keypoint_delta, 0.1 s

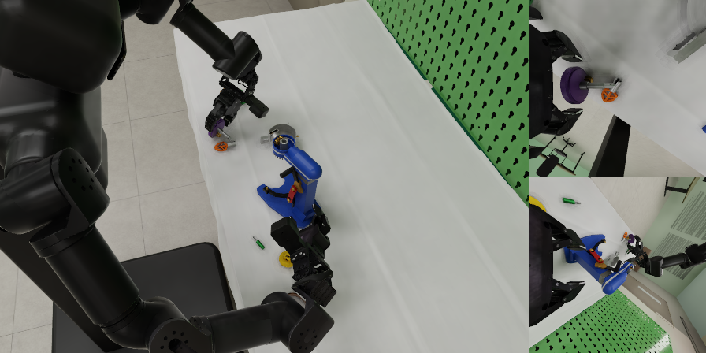R 100 888 570, -1 28 96, 82 -55 17, 60. L -159 1016 992, -44 85 -28, -48 -49 -73, 89. Camera 1050, 0 79 61, 100 0 0

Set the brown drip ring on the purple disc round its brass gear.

R500500500496503499503498500 L499503498513514521485486480
